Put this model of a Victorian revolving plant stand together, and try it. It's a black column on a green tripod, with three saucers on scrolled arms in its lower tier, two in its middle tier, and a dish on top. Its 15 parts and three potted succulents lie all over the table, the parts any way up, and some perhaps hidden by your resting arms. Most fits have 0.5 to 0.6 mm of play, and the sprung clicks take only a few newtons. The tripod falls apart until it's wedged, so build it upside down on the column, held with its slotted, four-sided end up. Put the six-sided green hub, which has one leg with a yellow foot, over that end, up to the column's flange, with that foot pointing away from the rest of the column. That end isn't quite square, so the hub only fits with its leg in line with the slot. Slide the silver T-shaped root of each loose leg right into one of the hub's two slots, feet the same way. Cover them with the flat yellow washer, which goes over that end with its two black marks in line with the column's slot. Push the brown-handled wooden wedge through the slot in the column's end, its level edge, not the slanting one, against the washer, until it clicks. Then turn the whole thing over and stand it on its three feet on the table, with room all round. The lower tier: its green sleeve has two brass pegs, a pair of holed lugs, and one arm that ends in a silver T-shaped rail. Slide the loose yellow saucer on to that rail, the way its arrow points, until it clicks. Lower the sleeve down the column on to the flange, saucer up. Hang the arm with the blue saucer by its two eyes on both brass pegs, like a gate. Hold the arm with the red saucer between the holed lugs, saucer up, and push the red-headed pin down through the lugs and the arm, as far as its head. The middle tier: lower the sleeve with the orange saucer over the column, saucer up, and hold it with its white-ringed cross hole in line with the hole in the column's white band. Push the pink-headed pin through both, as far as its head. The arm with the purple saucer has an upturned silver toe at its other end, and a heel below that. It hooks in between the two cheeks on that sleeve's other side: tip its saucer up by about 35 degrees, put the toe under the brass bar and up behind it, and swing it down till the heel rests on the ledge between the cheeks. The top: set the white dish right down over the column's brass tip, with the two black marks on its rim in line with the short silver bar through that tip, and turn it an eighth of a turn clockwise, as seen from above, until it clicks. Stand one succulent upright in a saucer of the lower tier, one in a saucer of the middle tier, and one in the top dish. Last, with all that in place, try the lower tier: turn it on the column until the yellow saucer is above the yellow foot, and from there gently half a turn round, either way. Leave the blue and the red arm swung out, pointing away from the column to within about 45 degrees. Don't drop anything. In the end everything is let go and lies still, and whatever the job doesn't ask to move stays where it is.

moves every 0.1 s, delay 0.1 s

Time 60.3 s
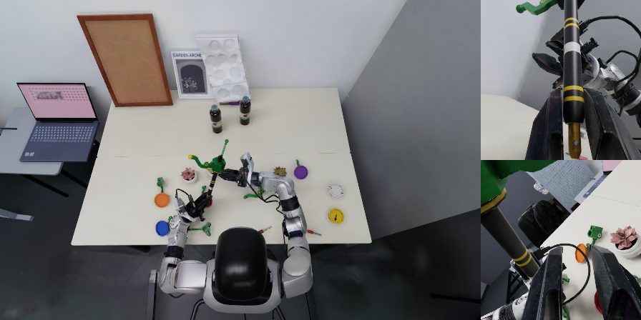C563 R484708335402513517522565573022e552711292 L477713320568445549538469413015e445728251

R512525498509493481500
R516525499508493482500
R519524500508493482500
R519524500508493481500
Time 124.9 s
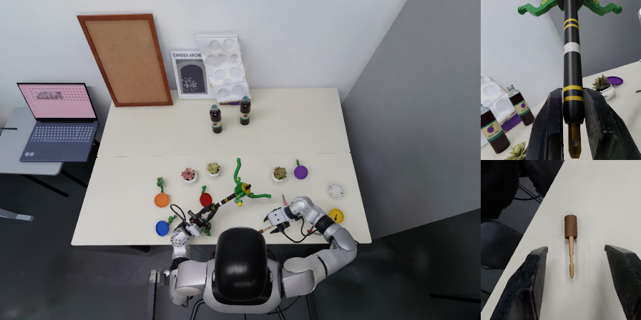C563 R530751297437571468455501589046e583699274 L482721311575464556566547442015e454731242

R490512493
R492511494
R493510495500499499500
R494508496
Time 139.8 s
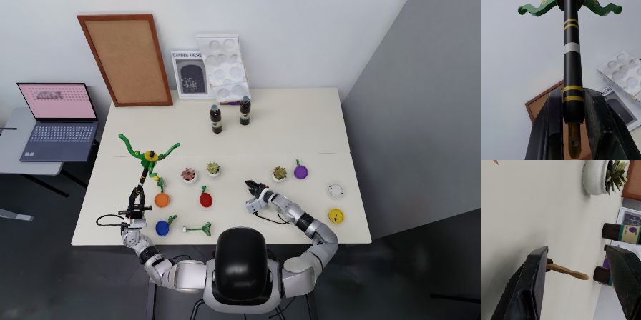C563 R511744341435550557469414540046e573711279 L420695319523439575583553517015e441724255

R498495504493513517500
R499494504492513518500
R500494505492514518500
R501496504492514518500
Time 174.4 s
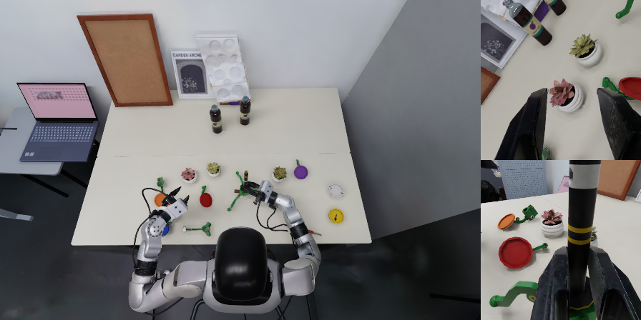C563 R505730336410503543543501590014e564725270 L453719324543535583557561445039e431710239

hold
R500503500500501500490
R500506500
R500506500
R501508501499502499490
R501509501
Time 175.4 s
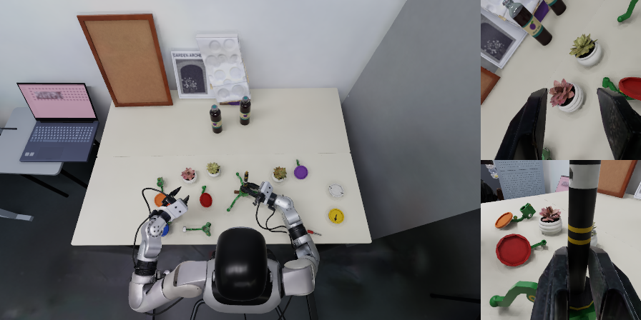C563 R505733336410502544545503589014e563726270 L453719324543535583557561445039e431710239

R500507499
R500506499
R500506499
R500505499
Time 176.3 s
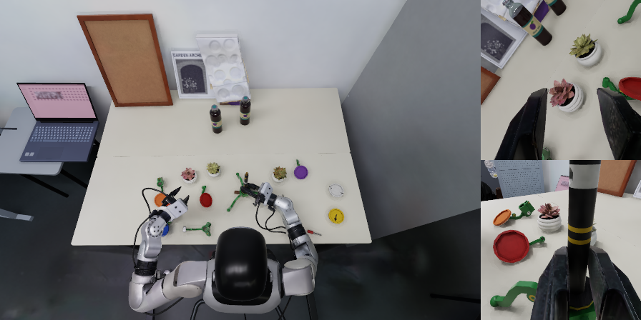C563 R505735336410502545545502590014e562726270 L453719324543535583557561445039e431710239

R500504500
R500503500
R501503500
R501503500
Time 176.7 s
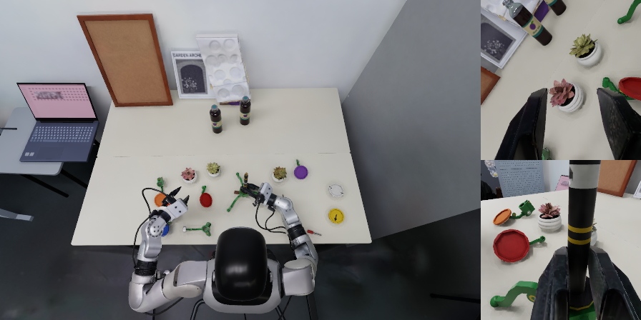C563 R505735336410502544544502590014e562726270 L453719324543535583557561445039e431710239

R501503500
R501502500
R501502500
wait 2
R500499500500501500526 L509502508498503503500
R499497500500500500526 L517504516497505505500
R499495500501500501520 L525508522495507508500
R497491500503499502500 L527514523493506509500
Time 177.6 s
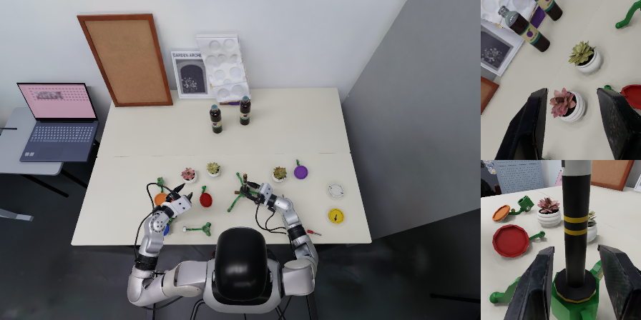C563 R506737336411504545545504589037e562727269 L458718328546537581552563442039e430709244

R497492500503500502500 L524516520492505509500
R507492496503500502500 L525519516491506511500
R517492491503499502500 L528521515491508513500
R517490491503499502500 L521516511493506511500
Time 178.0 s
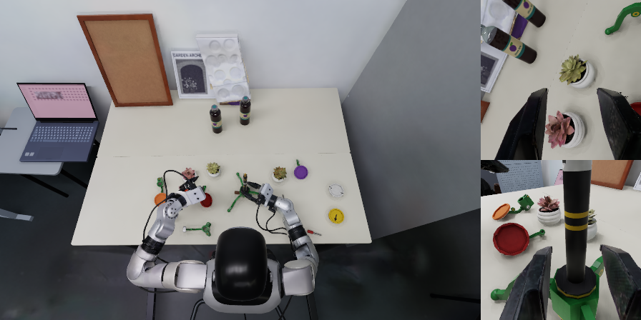C563 R509738334411505545545504589039e564726267 L471720336549548573535565433039e428706259

R523490493503501502500 L519519506493507512500
R529494493502503501500 L520520503493508514500
R526495496502503501500 L516514503495507512500
R527495497502504501540 L512513501496507511500
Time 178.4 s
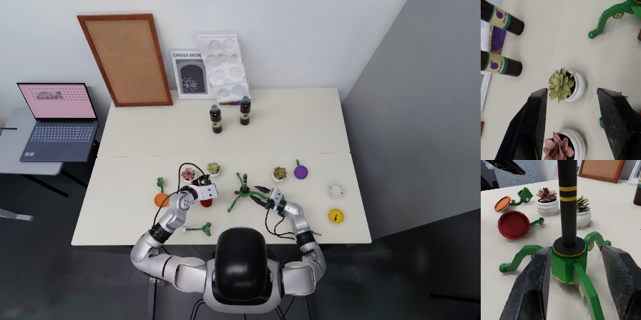C563 R517739331412507547547504588039e568725263 L478724337549558565521565427039e430704269

R531498497502505500540 L510513500496507510500
R538501496501506499529 L514510501498509511500
R526497499502504500510 L509507501498506508500
R528498499501505500500 L507508501498506508500
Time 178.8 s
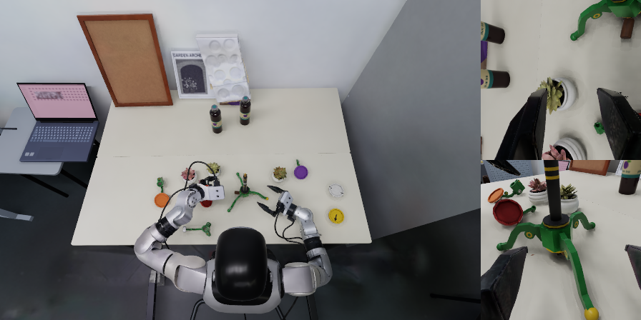C563 R528741329415510552552505585081e572724258 L483729337547567557504563423039e432703274

R533500497500507499500 L507508500498507508500
R541503495499508498500 L510508500499509510500
R529498498501506499500 L507506500500507507500
R530497498501506498500 L506506499500507507500
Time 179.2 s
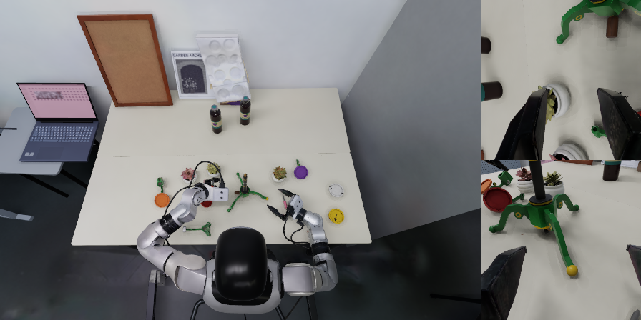C563 R538744326419514557558506581081e575722254 L485732336546572552493561421039e433702277

R534498496500507498500 L506506499499508508500
R542500494500508497500 L508507499499510509500
R530498497501506498500 L506504500500508507500
R531497496501506498500 L504506498500508507500
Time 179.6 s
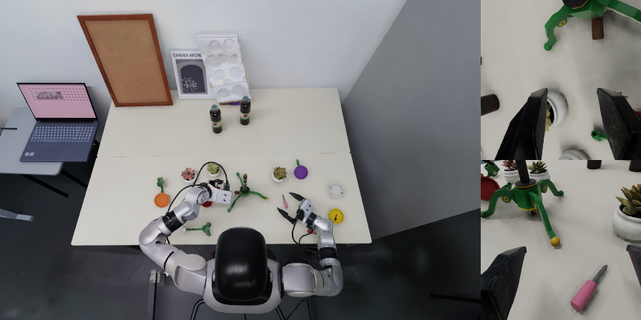C563 R549746324424519562564506577081e577720250 L487735334544577546479558422039e434702279

R535497494500507497500 L504505498500509507500
R543499492499509496500 L505507497499511508500
R531496496500507497500 L504503499500508506500
R532496495500507497500 L502504498500509506500
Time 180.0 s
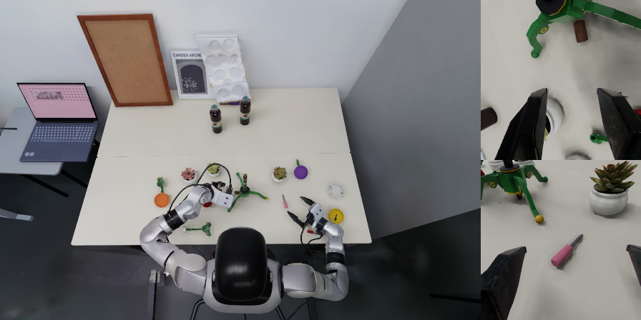C563 R561748320430526567570506571081e580717246 L488738332542582539465554424039e435701281

R536496493499508496500 L501504497500510507500
R544497490498509495500 L501505496500512508500
R531495494500507497500 L500503499500508506500
R532495494500507496500 L499503498500508505500
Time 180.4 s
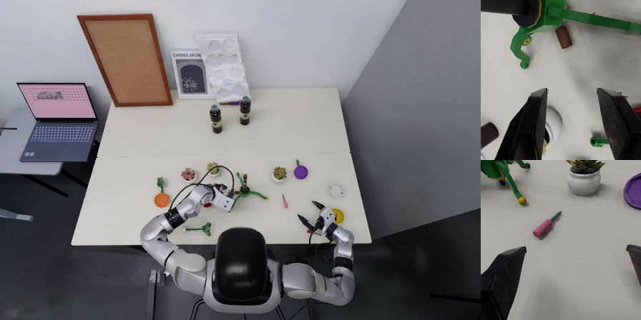C563 R572748316437532571576506565081e581714244 L488741330541585532452550428039e435700282

R536495491499508495500 L498504497499510506500
R544496488498510494500 L498504495499513507500
R532494493500508496500 L498502498500509505500
R532494493500508496500 L497502496500509505500
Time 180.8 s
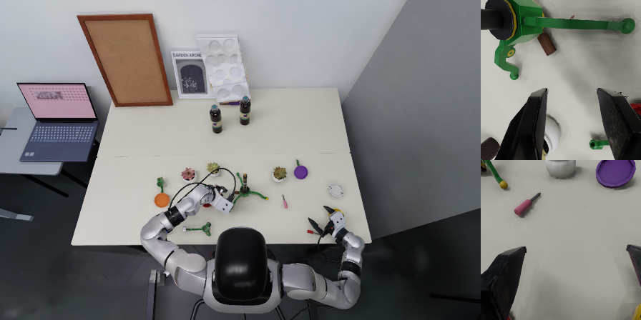C563 R583749312445538574582505558081e583711242 L488743328539589526441545433039e435699282

R536495490498508495500 L496502495500510505500
R544496486497510494500 L494503493499512506500
R533495491499508495500 L496501496500509504500
R532497489498508495500 L495501496499509504500
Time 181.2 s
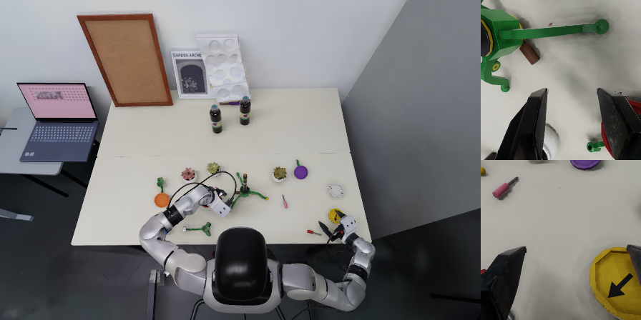C563 R594749308454544577587504550081e584709241 L486745324537591519431541440039e435699282

R535499486497509495500 L494501494499510505500
R543501483496511493500 L492501492498512506500
R532500488498508495500 L495500495499509504500
R519497494499504496500 L492499491498512505500
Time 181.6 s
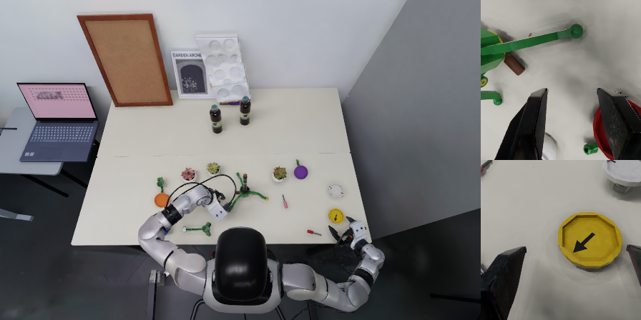C563 R604751302464551578591503541081e585708241 L484746321534593512422535449039e434697282

R508496498 L488499486497516506500
R505495499 L485498481495519507500
R505496499 L484497479494520507500
R504496499 L485494476493520506500
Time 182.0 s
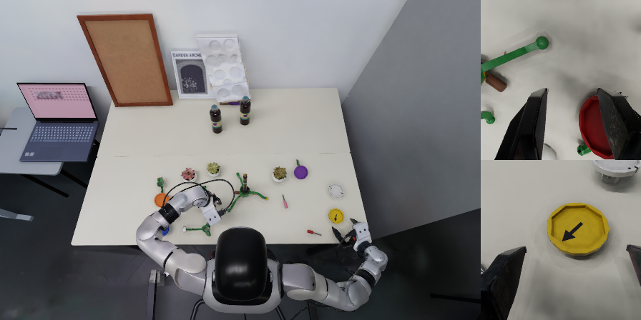C563 R605751302465551578592502540081e585707241 L478746315527596501410526464039e433695281

R504496499 L484492474492520506500
R502497500 L485489474491519505500
R501498501 L487488477492517504500
L490489481493513503500
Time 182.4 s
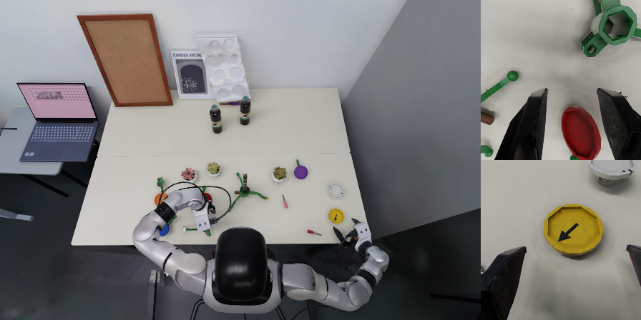C563 R606750302466551579592500540081e585707241 L473744307520597488403517482039e433692280

L492490484494510502500
L495491488495507502500
L496491491497506501500e500487501
L497493493497505501500e500486501
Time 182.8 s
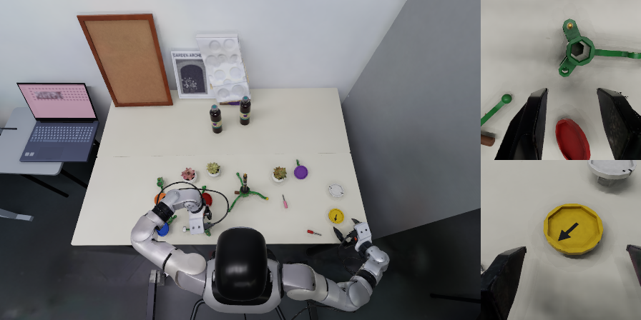C563 R606750302466551579592500540081e585707241 L469741302513597480401512494039e432690280

L498495491497504500500
L499497490496504500500
L499495492497504500500
L499494494497504501500
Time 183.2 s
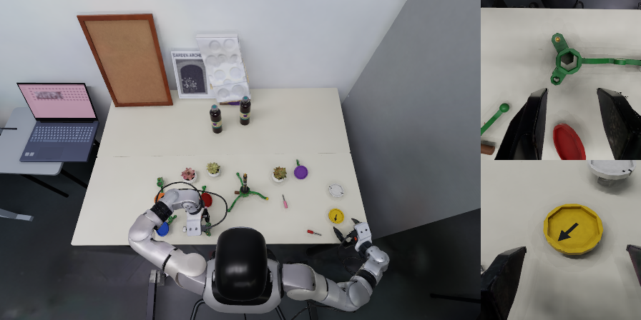C563 R606750302466551579592500540081e585707241 L468740299511596476401511499039e432687280

L500495497
L501496499e501492501
L501497501e501493501
L502498501
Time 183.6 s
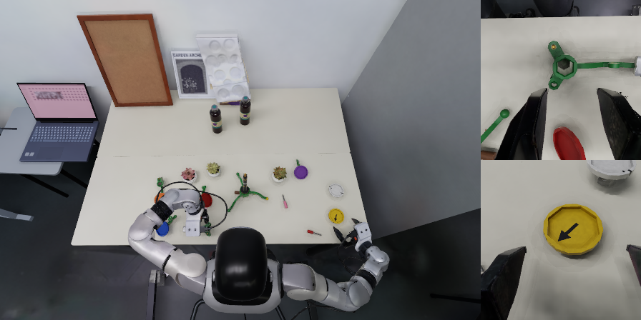C563 R606750302466551579592500540081e585707241 L467738298509596475400509501039e432686280

hold
L501499501
L501499501
L501499501
hold
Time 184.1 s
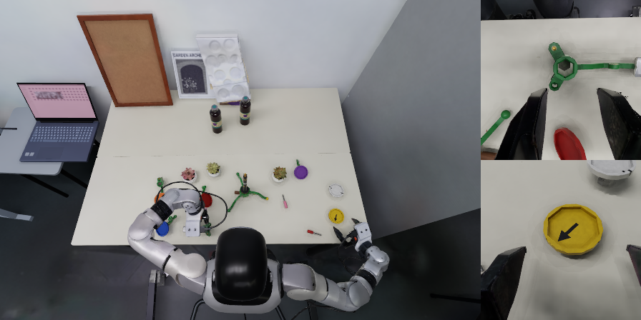C563 R606750302466551579592500540081e585707241 L467738298509596474400510501039e432685280

hold
hold
hold
R498504504
R496507509501499500500
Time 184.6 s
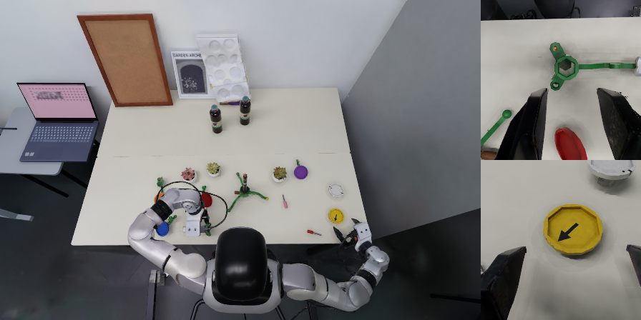C563 R606749302466551579592500540081e585707242 L467738298509596474400510501039e432685280

R494511513 L502506498502500499500
R494515511499498500500 L504513495504500499500
R494514508 L502517495505500500500
R494513507 L502516496505501500500
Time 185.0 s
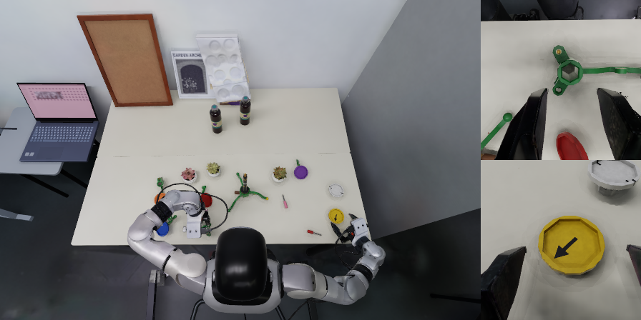C563 R605752308465549580591499541081e584710246 L469742296512596476401512500039e432686279

R494512505 L501514498504501500500
R494510507 L500512499503500501500
R495509506 L499511499
R494510506 L500512499
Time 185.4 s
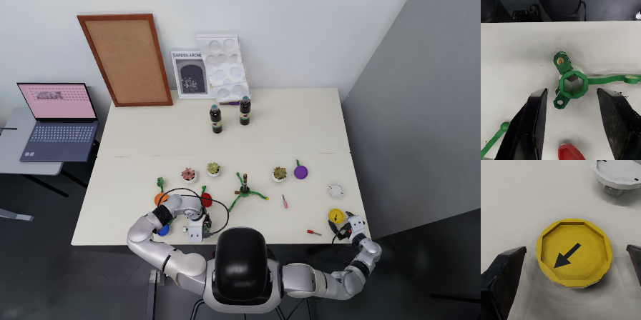C563 R603754310464549579591500542081e584711249 L469746296512597479401512500039e431687279

R496508504 L500508499
R497505502 L499504500
R498504499499499499460 L498502500501501501460
R497504499499499500460 L498502499500501501460
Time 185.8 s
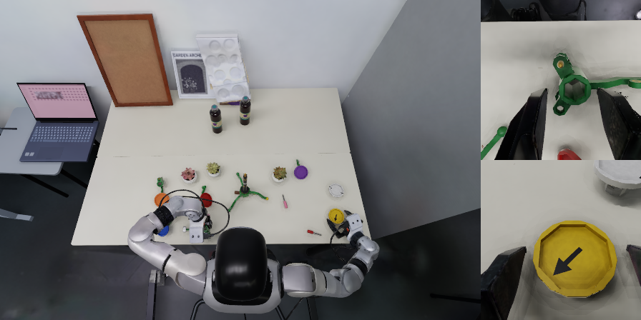C563 R603755311464550579591500541075e583712250 L469747296512597479401512500032e431688279

R497503500499498500460 L499501499500501501475
R497503500499499500460 L499501499500501501476
R498503500499499500460 L498501499500500501476
R498502499499499500460 L499501499500500500476
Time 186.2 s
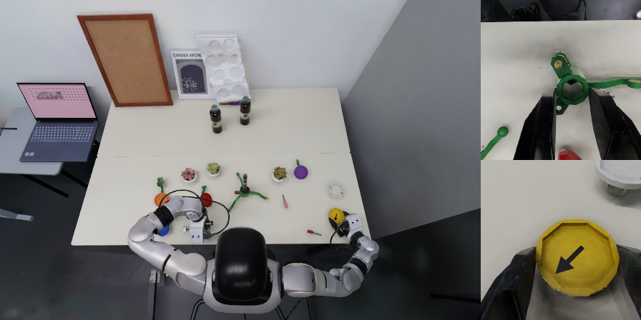C563 R603755312464550579591499542061e583712250 L469748296512597479401512501024e431688279

R499503499
R500502499
R500499499 L499498499
R500496499 L499495499
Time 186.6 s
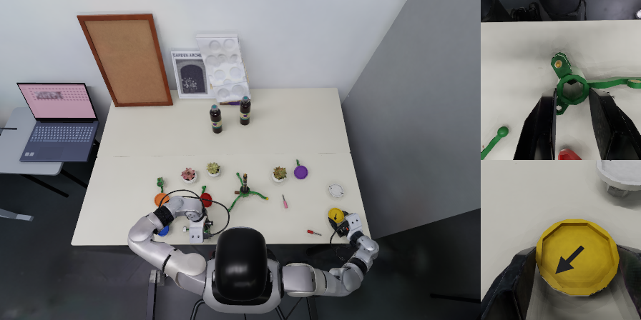C563 R603755312463550579590499543061e583712250 L469748295512597479401512501024e431688279

R500488499 L499486500
R500481500 L500478502
R500473503 L501469503
R500463508504501500490 L501465502
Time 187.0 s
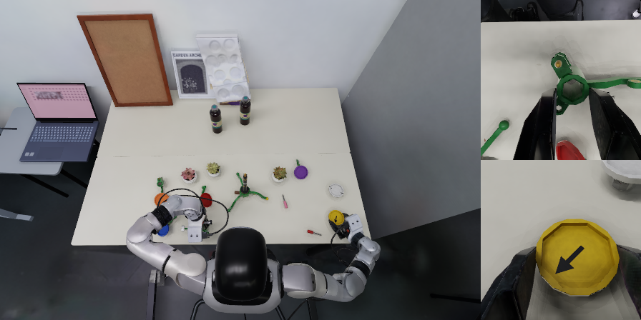C563 R602753309463553576590501543061e585709246 L468742296510597479401511501024e431686278

R501471508504501500490 L502475501
R500483506504501501490 L504487500
R501489507504501501490 L503495500
R502491506504500500490 L503496501
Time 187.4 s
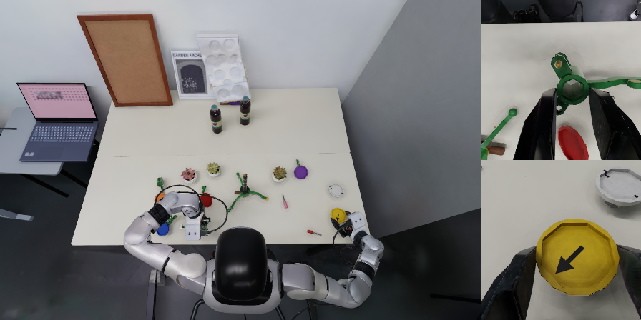C563 R602748310463553577590501543061e586706243 L468737296511597478401511501024e431683277

R502492505503500500490 L503496502
R502493504 L502496502
R502495502 L502497502
R501496502 L501499501
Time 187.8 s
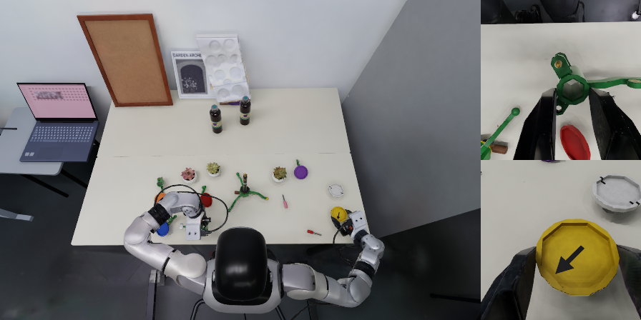C563 R602747311464551578591500542061e586706244 L469736296512597479401512501024e431683277

R500497501
R500498501
hold
hold
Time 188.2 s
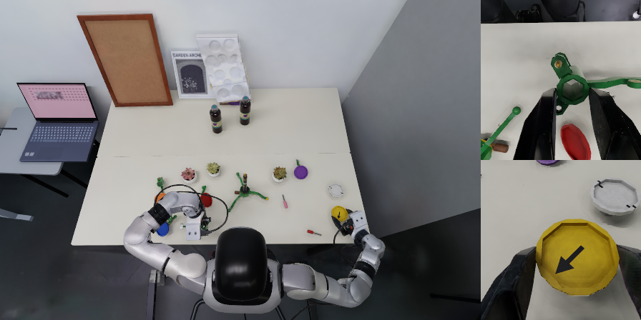C563 R602746311464551578591500542061e586706244 L469736296512597479401512501024e430683277

hold
L500493500498499497490
L501487500496497493490
L504483497492497487490
L506483495490497483490
L509485489489500480490
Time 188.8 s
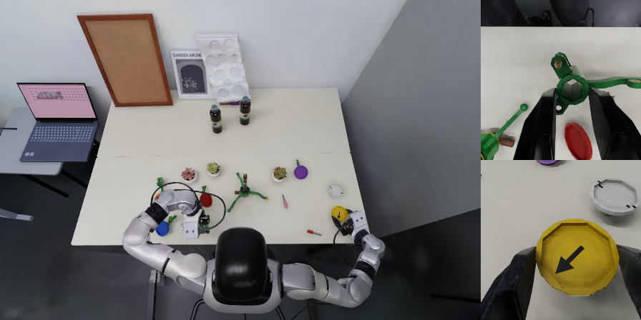C563 R602746311464551578591500542061e586706244 L470731296524593472403524497024e430682276

L510488484489502479490
L510491477490504478490
L509492474491505477490
L516489472495505480490
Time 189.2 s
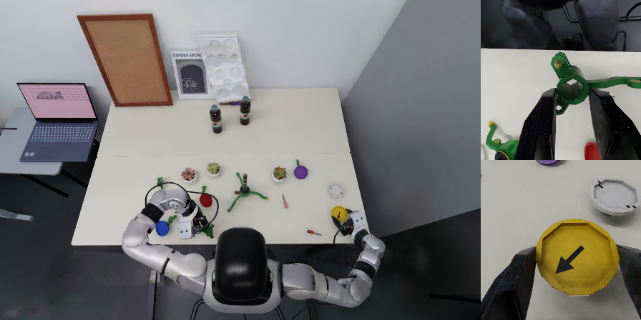C563 R602746311464551578591500542061e586706244 L472728290542582462410543496024e429683275

L525484473498504481490
L524486478500503487490
L526485483501501491490
L530481488501499492490
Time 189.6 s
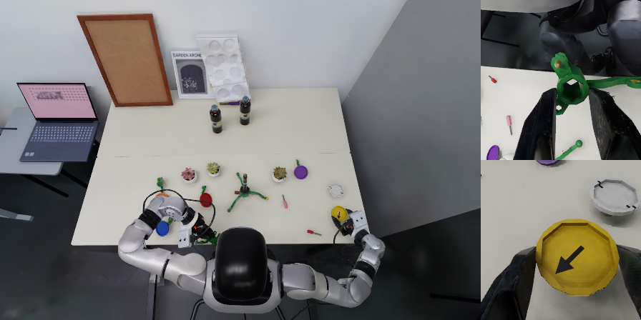C563 R602746311464551578591500542061e586706244 L480722282557570458421562496024e428682271

L533478489501498493490
L525484492500498495490
L526481495498496495490
L528478498498495496490
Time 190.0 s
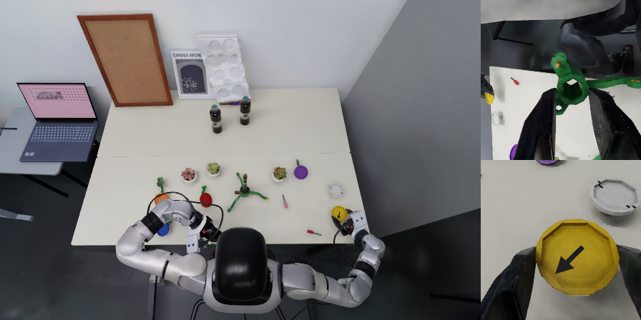C563 R602746311464551578591500542061e586706244 L489716279562568461425566496024e428680271

L534473499498494495490
L525481498497495497490
L523481502495491497490
L525478507494487496490
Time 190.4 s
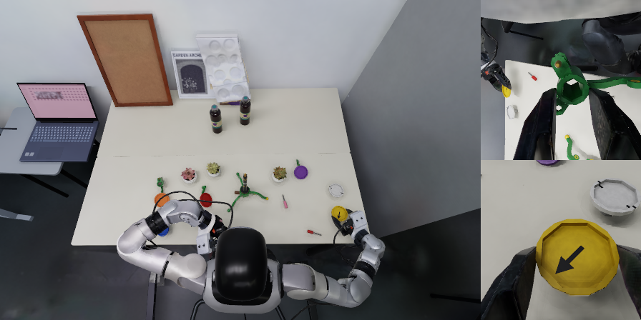C563 R602746311464551578591500542061e586706244 L498709279567566465428569491024e429679272

L527476508494486495490
R490503506502500498490 L525478515493484493490
R479507512505500496490 L523480522492481492490
R468509516507500495490 L518484524492481492490
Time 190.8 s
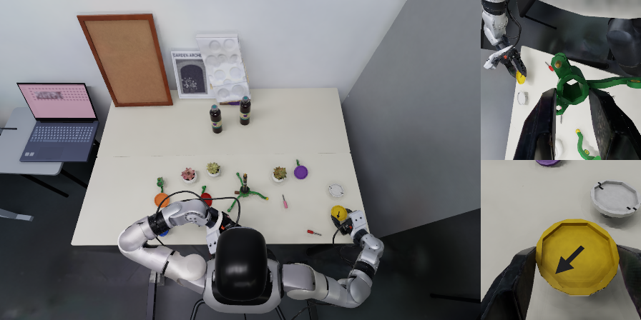C563 R600746313465550579591497542061e585707243 L508700284577559474436572473024e430677274

R462510517507500495490 L513488522493483493490
R462507517508500494490 L510490519494485493490
R460505515508500494490 L508491519494487492490
R460504513508501494490 L506491518494487492490
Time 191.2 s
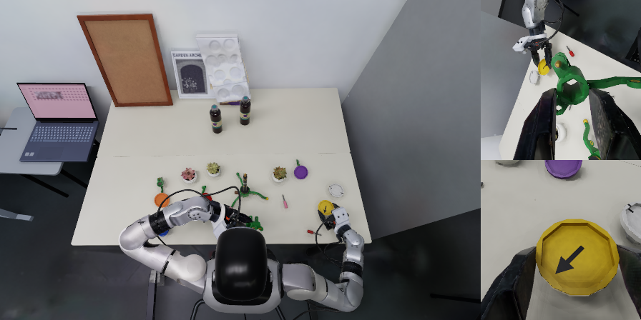C563 R589749319468545584590488541061e583710240 L512697290584552485447574458024e430677275

R458502512508501494490 L505491519494487492490
R469502508506500496490 L503495516495490495490
R470496507507500496490 L502496515496491494490
R467491508508500495490 L501495518495490493490
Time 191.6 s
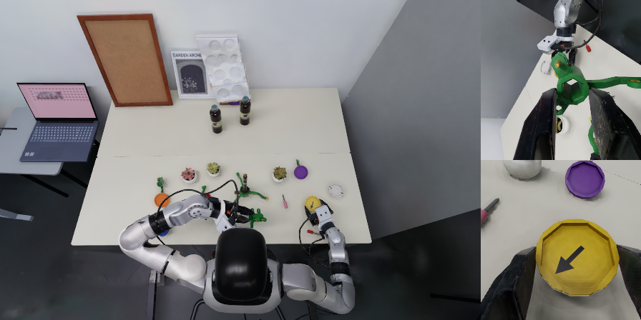C563 R577750323473539588590478538061e580714238 L514694295589544494459575448024e430677275

R458487510510499495490 L500495520494488492490
R469491507507499496490 L499497516495490494490
R469489506508500496490 L498497516495490494490
R467486507509500496490 L498497518495489493490
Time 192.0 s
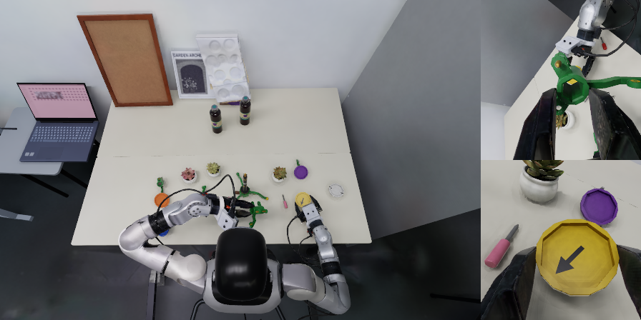C563 R567746326475533591589470535061e578716238 L514692300592538501470575441024e430677275

R459482509511500496490 L497496520494488492490
R470486506508499497490 L497498516495491494490
R469485504508499496490 L496498516495491494490
R466482503510500496490 L495498517495490493490
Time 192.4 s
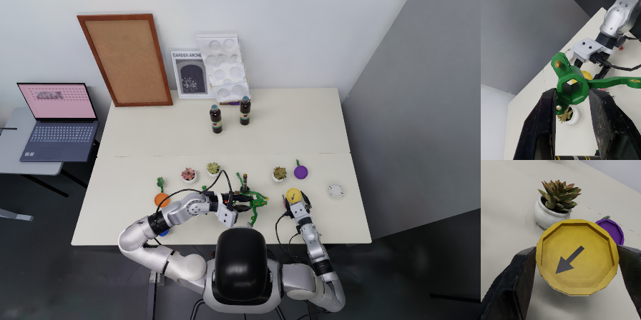C563 R557742329477525594587461531061e576719240 L514690305595531510484573433024e430678274

R459477504513499496490 L494497520495488491490
R469483502509499497490 L495498516496491493490
R469483499510499496490 L494498516496491493490
R466480497512499496490 L493499517496490492490
